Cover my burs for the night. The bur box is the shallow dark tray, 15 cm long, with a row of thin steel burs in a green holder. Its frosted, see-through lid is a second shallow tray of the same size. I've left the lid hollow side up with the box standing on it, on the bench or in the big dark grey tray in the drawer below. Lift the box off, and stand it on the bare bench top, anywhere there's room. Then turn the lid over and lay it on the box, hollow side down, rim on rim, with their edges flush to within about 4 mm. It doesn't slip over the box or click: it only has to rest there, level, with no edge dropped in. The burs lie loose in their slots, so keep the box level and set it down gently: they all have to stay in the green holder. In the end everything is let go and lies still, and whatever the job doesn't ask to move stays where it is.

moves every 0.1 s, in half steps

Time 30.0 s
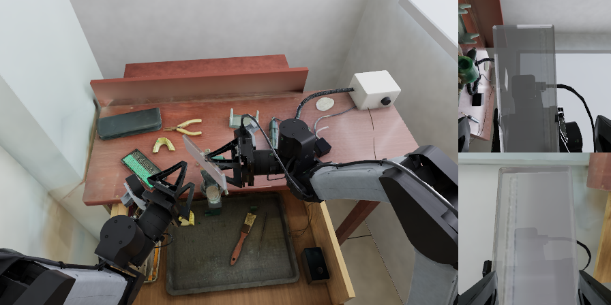C554 R487636338400507495506600502058 L479636333547496588498400497090

R499486482 L502496504
R501484490 L502496502
R500488496 L502496502
L502496502
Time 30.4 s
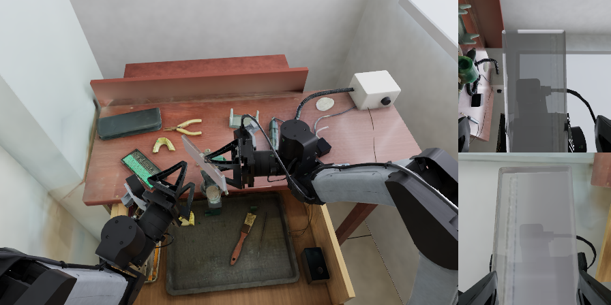C554 R487634336400506495505600503058 L479636333546496589497400497090

L500496502
L500496502
L500496502
hold
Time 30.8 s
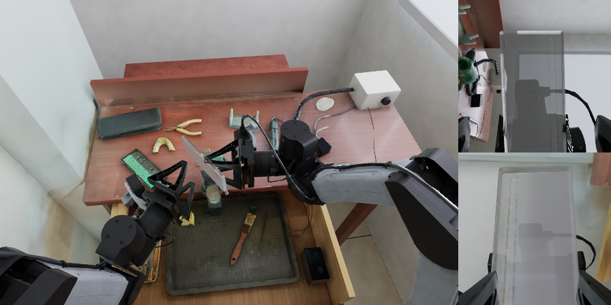C554 R487634336400506495506600503058 L479636333546496589497400496090

hold
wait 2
L496500506496500502500
L491500511494500504500
L489494513494502504500
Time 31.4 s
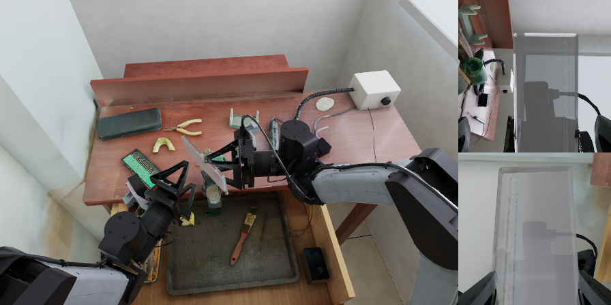C554 R487634336400506495506600503058 L479639334546501589499400502090

L483480513
L497474514
L511480513
L519486513
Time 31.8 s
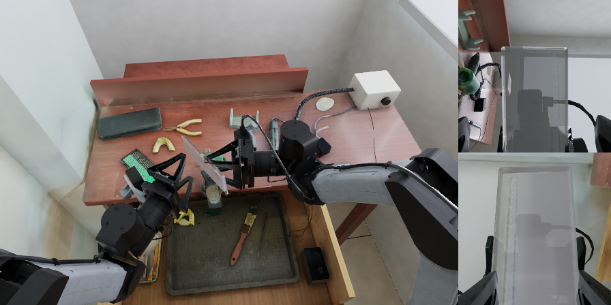C554 R487634336400506495506600504058 L478636337546500589499400500090

L521496514
L523506514
L523508516
L515508511
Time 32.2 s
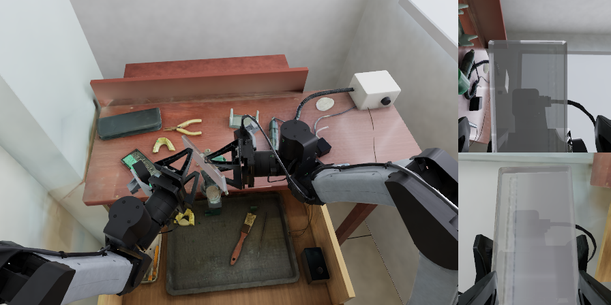C554 R487634336400506495506600504058 L482634340548498588498400499090

L511506511
L511508511
L513508511
L511508509
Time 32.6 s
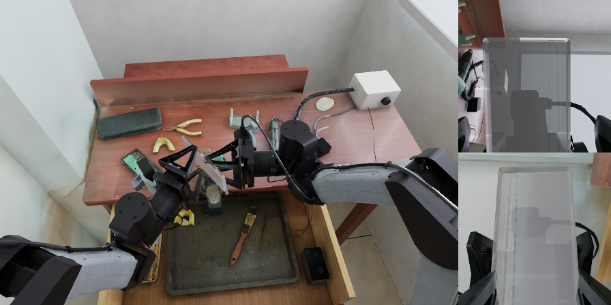C554 R487634336400506495506600504058 L483634341547498588498400499090

L510508507496498502493
L508508507496498502493
L506508504496498502489
L502508504496498502492
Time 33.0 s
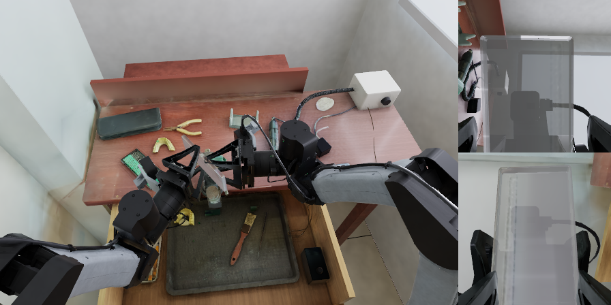C554 R487634336400506495506600504058 L484634342547499588498400500077

L502508502498500502489
L502506502498500502492
L502506500498500502490
L502506500498500502494
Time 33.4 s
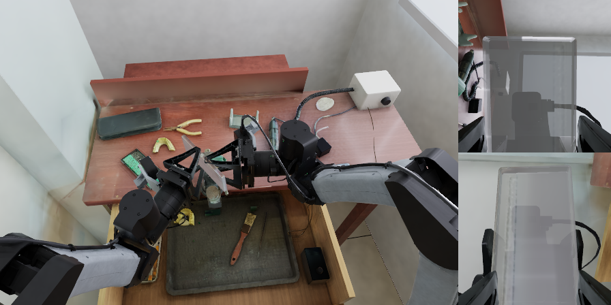C554 R487634336400506495506600504058 L484635342547500588499400500065

L502506500498500502491
L502502500500500500493
L502502500500500500491
L500502500500500500492
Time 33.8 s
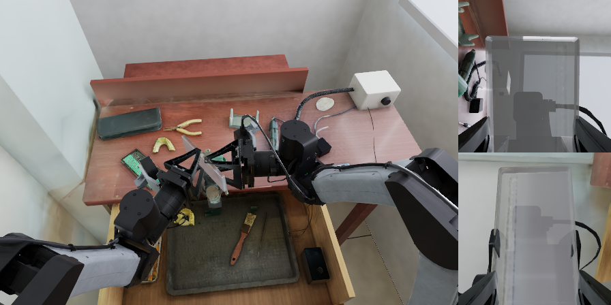C554 R487634336400506495506600504058 L485635342547500588499400501058

L500502500500500500490
hold
hold
hold
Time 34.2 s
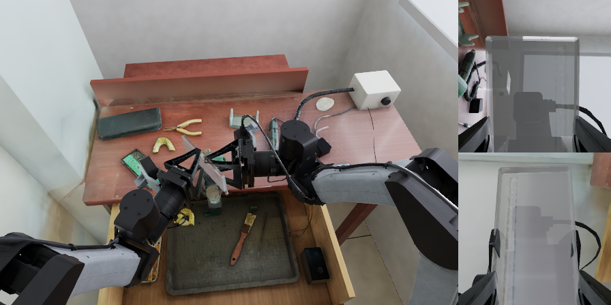C554 R487634336400506496506600504058 L485635342547500588499400501058

hold
hold
R500500500500500500514
hold
R500500500500500500509
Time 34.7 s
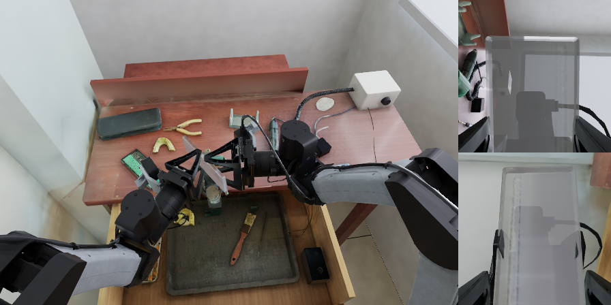C554 R487634336400506496506600504070 L485636342547501588499400501058

L500496500
R504500502500500500516 L500496500
R510498507500500500516 L498496500
R523498518500500500508 L496496498
